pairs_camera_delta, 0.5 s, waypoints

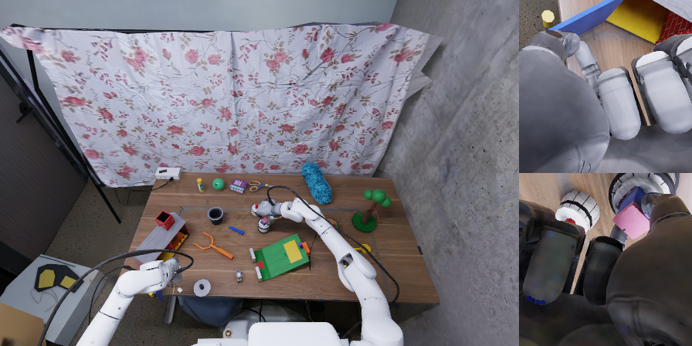R 28 245 1339, 13 58 80, 62 59 -52, 19, tips -55 -154 228, -54 -181 228, -26 -143 131, -7 -150 124, 12 -154 121. L -400 440 1048, -79 38 48, 42 -24 88, 0, tips -46 161 219, -48 166 221, -20 146 129, -1 149 124, 18 153 119. Camera 1251, 0 -66 -75

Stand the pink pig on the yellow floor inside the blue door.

R: position x=+1 y=-36 z=-37 rotation rx=+0.5 ry=-0.1 rz=-0.1 grip=-19 thumb thumb_x=+0 thumb_y=+1 thumb_z=+0 index index_x=+0 index_y=+0 index_z=+0 middle middle_x=+0 middle_y=+0 middle_z=+0 ring ring_x=+0 ring_y=+0 ring_z=+0 | L: position x=+0 y=+0 z=+0 thumb thumb_x=+0 thumb_y=+0 thumb_z=+0 index index_x=+0 index_y=+0 index_z=+0
